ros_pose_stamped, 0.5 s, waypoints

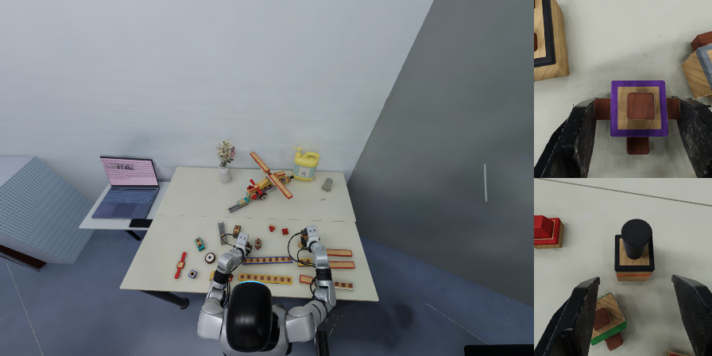R 395 -237 60, 71 15 -69, 20 -98 -1, 51. L 357 87 22, 64 -17 -75, -27 -96 -1, 53. Camera -57 -44 1066, 65 2 -76, 3 -100 -1
right_pose: {position: {x: 0.3951, y: -0.2368, z: 0.0602}, orientation: {x: -0.914, y: -0.090, z: -0.394, w: 0.045}}
right_gripper: {position: 0.0507}
left_pose: {position: {x: 0.3571, y: 0.0869, z: 0.0215}, orientation: {x: 0.927, y: -0.129, z: 0.350, w: 0.044}}
left_gripper: {position: 0.0534}

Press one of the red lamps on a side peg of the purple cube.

right_pose: {position: {x: 0.3956, y: -0.2362, z: 0.0595}, orientation: {x: -0.912, y: -0.091, z: -0.397, w: 0.044}}
right_gripper: {position: 0.0515}
left_pose: {position: {x: 0.3548, y: 0.0880, z: 0.0160}, orientation: {x: 0.929, y: -0.125, z: 0.344, w: 0.047}}
left_gripper: {position: 0.0123}
